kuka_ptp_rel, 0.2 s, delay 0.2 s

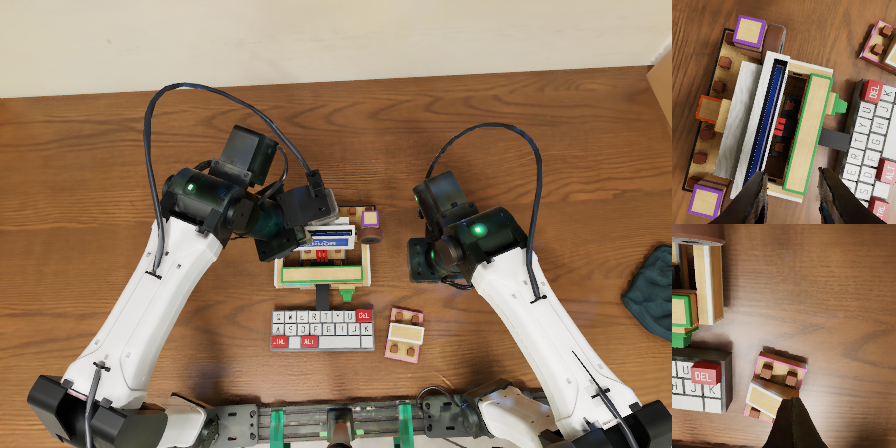R joints 20 78 69 -72 -2 19, 242 -160 178, 12 8 -99, 2 -100 -8, 0. L joints -26 91 92 -71 23 47, 289 46 243, 11 -47 -88, -97 -25 1, 26. Camera 48 -5 911, 35 0 -94, -4 -100 -1

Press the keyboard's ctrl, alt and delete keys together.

R: PTP_REL {A1 3.88, A2 -0.17, A3 -1.46, A4 0.97, A5 -0.49, A6 3.01}
L: PTP_REL {A1 -3.42, A2 -4.49, A3 -6.08, A4 0.89, A5 -4.41, A6 -10.74}
L: GRIP(52.6)
